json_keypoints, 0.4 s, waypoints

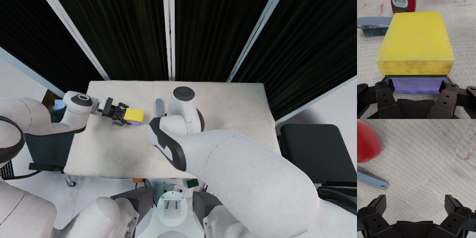R 402 21 127, -10 12 -99, -77 -64 1, 85. L 498 284 23, -5 -84 -55, -100 6 0, 58. Camera 189 -12 856, 36 1 -93, 7 -100 1
{"right": {"points": [413.8, 6.7, 245.3, 441.9, 53.9, 126.5, 361.1, -12.8, 127.1]}, "left": {"points": [504.3, 384.7, 88.4, 459.0, 286.7, 23.1, 536.8, 281.8, 23.0]}}

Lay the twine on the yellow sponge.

{"right": {"points": [414.9, -149.2, 231.5, 407.7, -88.9, 115.4, 365.3, -184.9, 115.6]}, "left": {"points": [504.4, 384.7, 88.7, 478.6, 285.5, 23.4, 517.3, 283.1, 23.3]}}
